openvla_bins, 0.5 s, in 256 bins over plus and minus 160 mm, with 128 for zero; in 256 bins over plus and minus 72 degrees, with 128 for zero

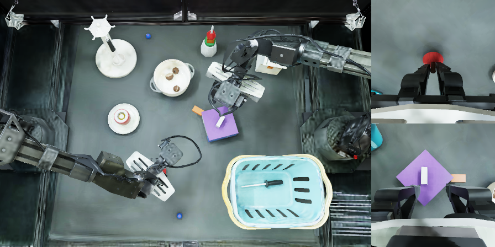R 106 -55 757, -26 60 76, -87 -49 9, 38. L -83 145 797, 18 2 98, -71 -69 14, 9. Camera 850, 0 -21 -98

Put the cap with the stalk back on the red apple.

128 128 128 128 128 128 158 120 99 96 127 127 133 0
